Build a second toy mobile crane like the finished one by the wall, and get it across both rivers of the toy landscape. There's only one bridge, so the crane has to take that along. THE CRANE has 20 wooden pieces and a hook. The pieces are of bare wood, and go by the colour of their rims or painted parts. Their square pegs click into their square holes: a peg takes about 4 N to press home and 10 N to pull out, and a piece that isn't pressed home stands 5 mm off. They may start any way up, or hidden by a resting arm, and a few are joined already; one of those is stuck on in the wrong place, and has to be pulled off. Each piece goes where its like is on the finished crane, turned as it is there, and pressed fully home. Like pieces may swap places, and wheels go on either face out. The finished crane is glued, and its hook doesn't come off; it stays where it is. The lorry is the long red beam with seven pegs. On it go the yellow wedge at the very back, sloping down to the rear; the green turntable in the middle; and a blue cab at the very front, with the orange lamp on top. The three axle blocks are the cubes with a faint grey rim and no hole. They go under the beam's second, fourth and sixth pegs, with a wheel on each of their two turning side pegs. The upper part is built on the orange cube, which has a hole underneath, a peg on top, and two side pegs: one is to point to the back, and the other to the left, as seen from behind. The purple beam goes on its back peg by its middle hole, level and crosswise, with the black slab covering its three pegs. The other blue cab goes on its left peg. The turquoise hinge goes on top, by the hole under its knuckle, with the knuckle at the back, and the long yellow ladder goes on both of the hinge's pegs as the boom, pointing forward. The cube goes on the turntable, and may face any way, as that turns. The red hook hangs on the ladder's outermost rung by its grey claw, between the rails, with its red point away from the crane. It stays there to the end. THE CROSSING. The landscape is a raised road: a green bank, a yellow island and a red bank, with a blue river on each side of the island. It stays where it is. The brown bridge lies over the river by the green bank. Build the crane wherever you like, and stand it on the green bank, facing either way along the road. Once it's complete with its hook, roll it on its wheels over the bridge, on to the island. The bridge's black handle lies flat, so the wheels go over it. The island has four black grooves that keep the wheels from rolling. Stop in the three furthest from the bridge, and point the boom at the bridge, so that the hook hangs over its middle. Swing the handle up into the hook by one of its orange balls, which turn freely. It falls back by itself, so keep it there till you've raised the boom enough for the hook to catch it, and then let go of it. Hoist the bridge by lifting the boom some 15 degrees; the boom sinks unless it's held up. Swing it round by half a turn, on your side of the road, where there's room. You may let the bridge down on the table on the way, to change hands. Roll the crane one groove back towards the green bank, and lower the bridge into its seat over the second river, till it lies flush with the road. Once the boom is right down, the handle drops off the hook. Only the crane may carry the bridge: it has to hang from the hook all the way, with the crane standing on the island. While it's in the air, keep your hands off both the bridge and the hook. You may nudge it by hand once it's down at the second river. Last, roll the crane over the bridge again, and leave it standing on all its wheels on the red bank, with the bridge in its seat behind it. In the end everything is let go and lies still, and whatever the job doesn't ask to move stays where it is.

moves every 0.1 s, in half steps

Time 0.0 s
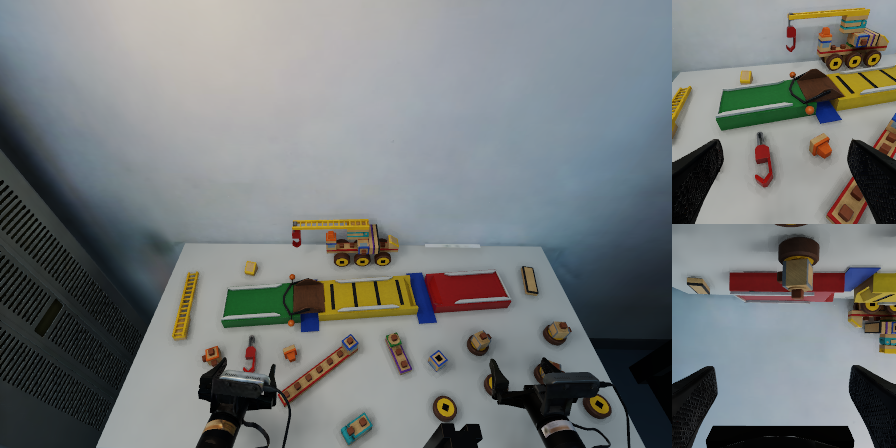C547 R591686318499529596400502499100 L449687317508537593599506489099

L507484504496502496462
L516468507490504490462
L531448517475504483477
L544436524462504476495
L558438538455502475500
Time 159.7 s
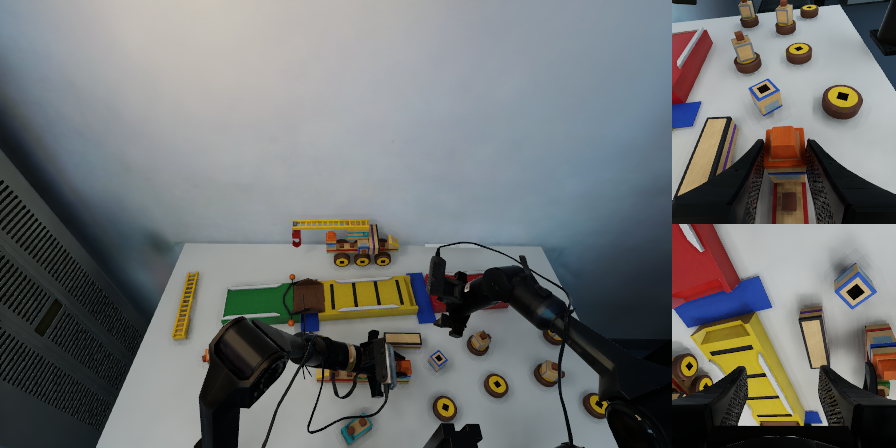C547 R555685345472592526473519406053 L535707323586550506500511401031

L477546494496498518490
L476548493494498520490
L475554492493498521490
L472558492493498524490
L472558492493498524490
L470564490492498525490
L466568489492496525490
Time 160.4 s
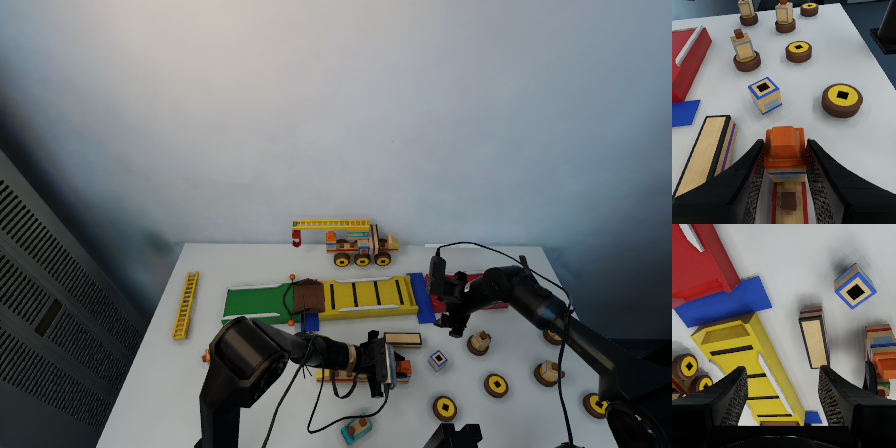C547 R555685345472592526473519406053 L535707323586551506500511401031

L467568490492496525490
L469566492494498525490
L469566492494498525490
L469566492493496524490
L469566492493496524490
L469566492494498525490
L469566492494498525490
L469566492494498525490
L469566492493498524490
L469566492493496524490
L475556492494498520490
L480546494496498516490
L490522496499500507490
L501498499499500499490
L504494499499500496523
L504490499499500496523
L504490499499500496518
L506486500
L503484500
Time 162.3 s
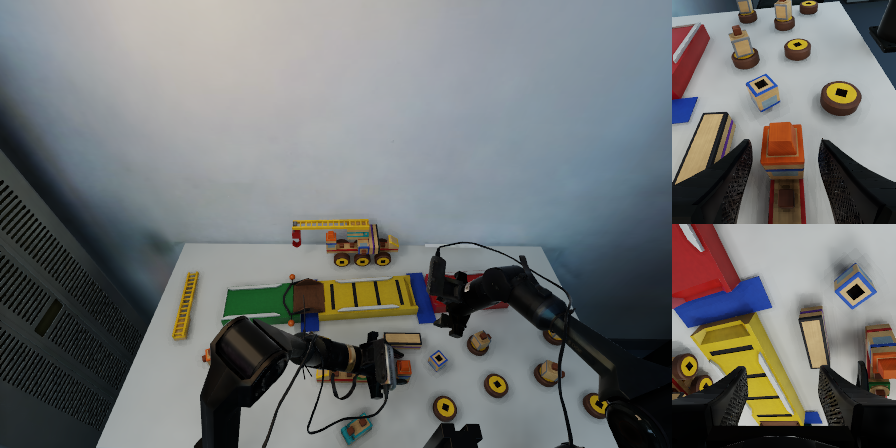C547 R555685345472592526473519406053 L534708322586551505500510401052

L499482501
L489476500
L482470499503502494500
L480466500503502494500
L484466501503502494500
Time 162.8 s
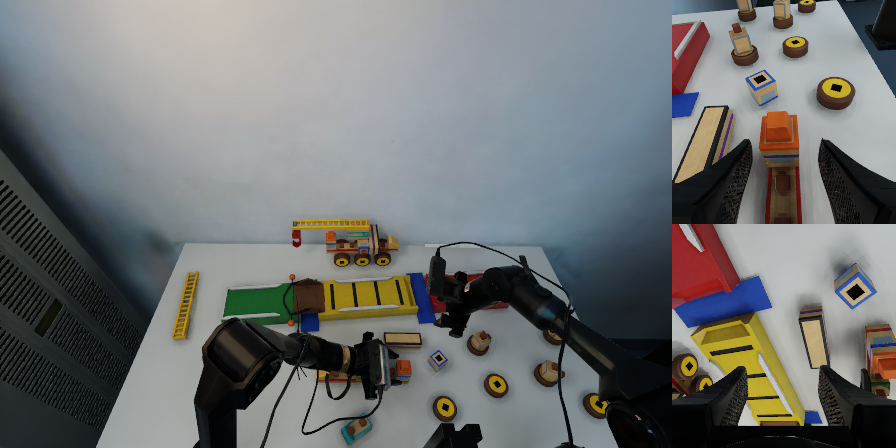C547 R555685345472592526473519406053 L531707321585552505500509400052

L490470501501500493500
L490472501501500493500
L490472501501500493500
L490472501503502494500
L490472501503502494500
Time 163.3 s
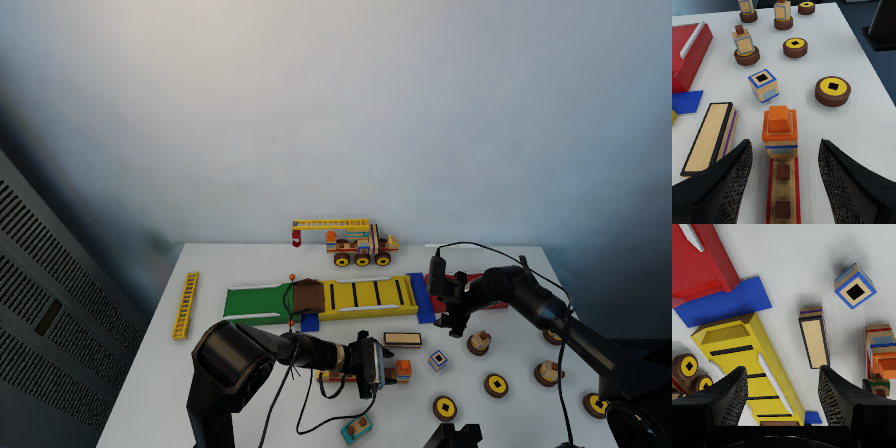C547 R555685345472592526473519406053 L528706321586552505500509400052

L493474501503502494500
L499476501503500494500
L501478501503500494500
L503480503503500494500
L503480503501500493500
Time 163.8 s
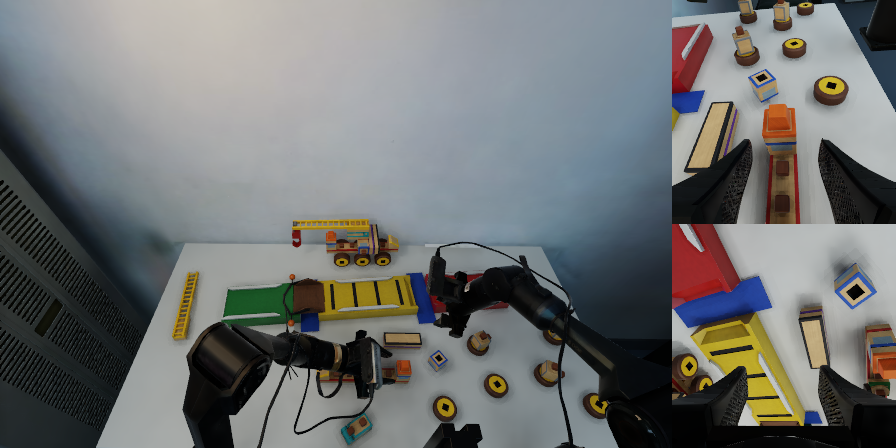C547 R555685345472592526473519406053 L527705321586552505500510400052

L503480503503500494500
L504480504503500494500
L504480504503500494500
L504482504503500494500
L504482504503500494500
L504480504503500494500
L504480504503500494500
L504482504503500494500
L504482504503500494500
L504480504503500494500
L504480504503500494500
L504480504503500494500
L504480504503500494500
L504482504503500494500
L504484504
L503488503
L503490503
L501490504
L501492504
L503492503
L503490503
L503492503
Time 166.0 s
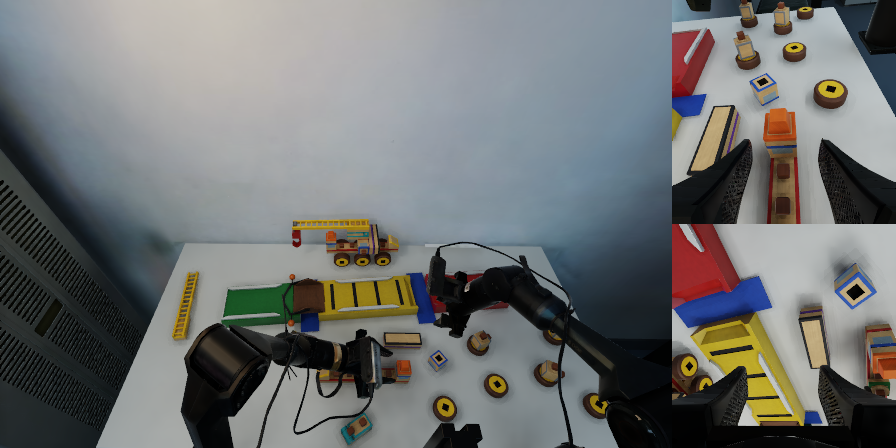C547 R555685345472592526473519406053 L527703321586550505500510401052

R513512490499494496529 L503492503
R524522479496486493529 L503492503
R545544452490470487515 L503492503
R563562431486458483500 L503492503
R566570411482448484500 L503492503
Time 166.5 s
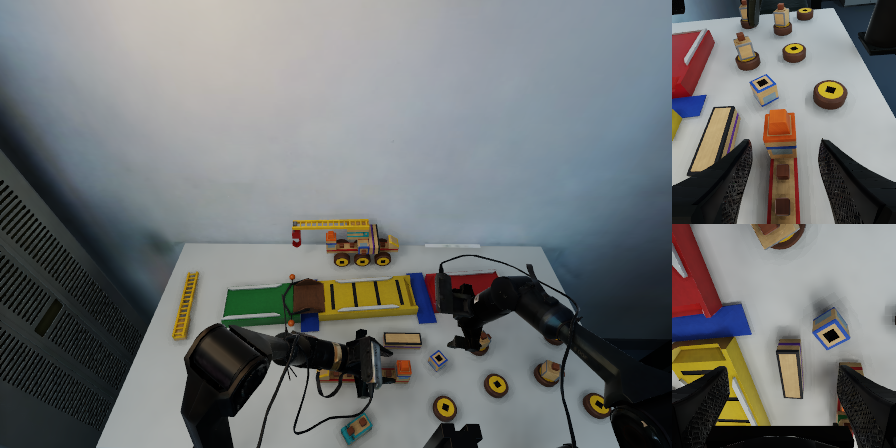C547 R563693337476596517491515402082 L527703321586550505500510401052

R561570399479444487500 L501494504
R551562392477444494500 L500496503
R544556388477444500500 L500496503
R529540408480456506500 L501496501
R517526429484466507500
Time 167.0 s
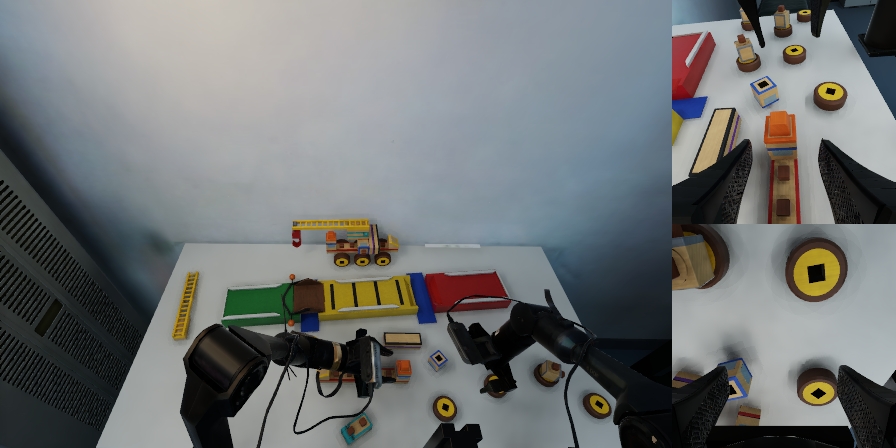C547 R574704317478597496527502404082 L527703321587550505500510401052

R506512460492482506500
R500504480496492504500
R497502489
R497500492
R496500493
